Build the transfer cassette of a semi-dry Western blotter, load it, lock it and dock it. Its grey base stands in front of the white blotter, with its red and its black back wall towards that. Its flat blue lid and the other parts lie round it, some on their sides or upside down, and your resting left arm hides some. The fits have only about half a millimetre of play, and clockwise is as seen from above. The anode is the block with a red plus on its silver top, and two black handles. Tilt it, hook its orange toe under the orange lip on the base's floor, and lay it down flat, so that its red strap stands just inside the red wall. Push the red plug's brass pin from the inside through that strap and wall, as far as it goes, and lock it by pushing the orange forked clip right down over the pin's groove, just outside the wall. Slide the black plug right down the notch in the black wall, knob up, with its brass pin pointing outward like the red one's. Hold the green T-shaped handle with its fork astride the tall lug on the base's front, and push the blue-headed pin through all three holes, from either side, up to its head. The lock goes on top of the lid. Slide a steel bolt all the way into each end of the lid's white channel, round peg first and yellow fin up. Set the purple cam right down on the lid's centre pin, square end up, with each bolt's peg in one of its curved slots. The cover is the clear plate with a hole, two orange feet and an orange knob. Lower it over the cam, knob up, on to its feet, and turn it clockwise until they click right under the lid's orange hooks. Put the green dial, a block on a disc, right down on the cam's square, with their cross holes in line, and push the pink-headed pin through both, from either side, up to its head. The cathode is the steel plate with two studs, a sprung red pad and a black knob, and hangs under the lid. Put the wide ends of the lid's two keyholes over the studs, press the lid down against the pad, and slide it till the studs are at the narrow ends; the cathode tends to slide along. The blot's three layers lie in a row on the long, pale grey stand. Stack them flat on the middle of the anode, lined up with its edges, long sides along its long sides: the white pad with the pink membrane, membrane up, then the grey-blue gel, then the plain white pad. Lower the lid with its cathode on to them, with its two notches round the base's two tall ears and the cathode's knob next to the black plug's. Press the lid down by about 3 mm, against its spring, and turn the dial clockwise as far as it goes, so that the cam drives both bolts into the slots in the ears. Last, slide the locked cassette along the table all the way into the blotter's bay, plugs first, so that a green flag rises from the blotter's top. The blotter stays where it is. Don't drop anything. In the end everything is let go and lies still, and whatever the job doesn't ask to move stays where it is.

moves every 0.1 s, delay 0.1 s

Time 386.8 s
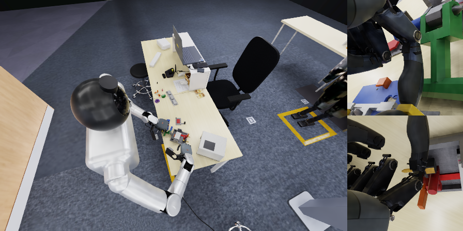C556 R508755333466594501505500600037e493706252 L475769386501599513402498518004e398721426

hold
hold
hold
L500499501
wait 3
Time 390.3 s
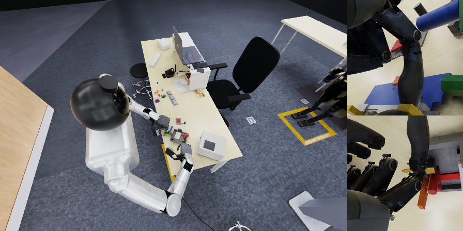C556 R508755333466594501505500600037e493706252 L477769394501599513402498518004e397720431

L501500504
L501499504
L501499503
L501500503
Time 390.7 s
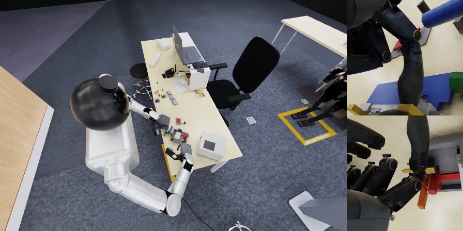C556 R508755333466594501505500600037e493706252 L477769396501599513402498518004e397720432

L501500503
L501500504
L501500504
L502500504
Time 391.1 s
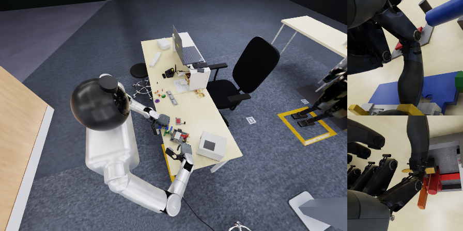C556 R508755333466594501505500600037e493706252 L477769397501599513402498518004e397720433

L502499504
L501500504
L501500503
L501500502
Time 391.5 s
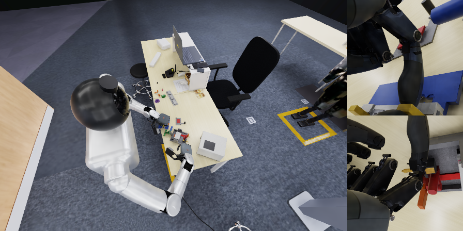C556 R508755333466594501505500600037e493706252 L477769398501599513402498518004e397720434

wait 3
L501500505
L502500509
L502500513
L502500515
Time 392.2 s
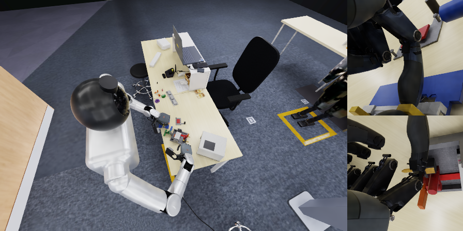C556 R508755333466594501505500600037e493706252 L478769401501599513402498518004e397719435

L502500516
L502500513
L502500512
L503500513
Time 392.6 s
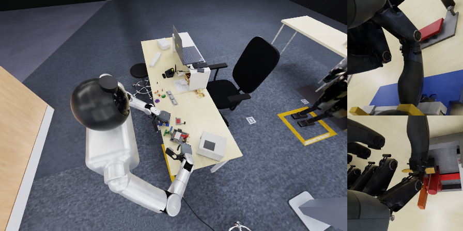C556 R508755333466594501505500600037e493706252 L478769406501599513402498518004e397718439

L503500515
L502500513
L502501513
L502501513
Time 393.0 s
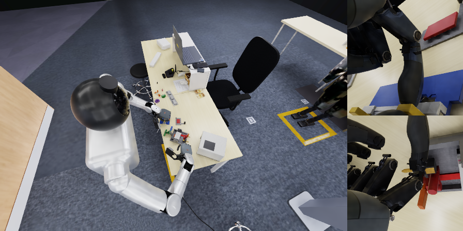C556 R508755333466594501505500600037e493706252 L479769411501599513402498518004e397717442

L502500514
L502500513
L502500512
L502500510
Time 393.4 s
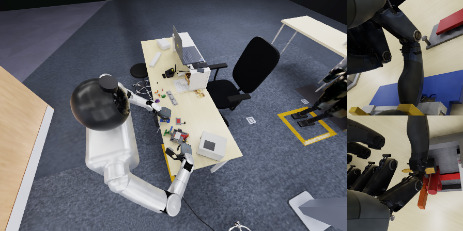C556 R508755333466594501505500600037e493706252 L480769417501599513402498518004e397716444

L502500509
L502500509
L501500508
L501500507
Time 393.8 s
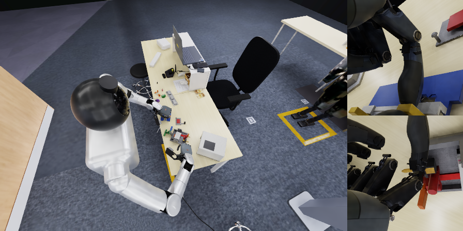C556 R508755333466594501505500600037e493706252 L481769420501599513402498518004e398715446

L501500506
L501500506
L501500505
L501500505
